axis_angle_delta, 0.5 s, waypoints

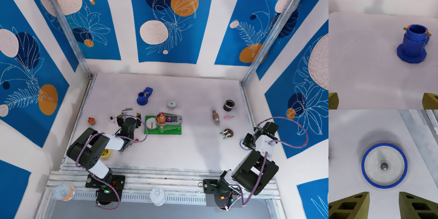R 222 -479 75, 31 -15 -94, -50 -87 -2, 27. L 367 226 92, 93 15 -34, 16 -99 -1, 81. Camera -165 18 991, 55 0 -84, 4 -100 3

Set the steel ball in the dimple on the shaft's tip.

right position: 1.4 -1.0 -4.2; rotation: -0.67 0.70 0.24 0.5; gripper: 2.6
left rotation: -0.15 -0.94 -0.29 0.1; gripper: 8.1
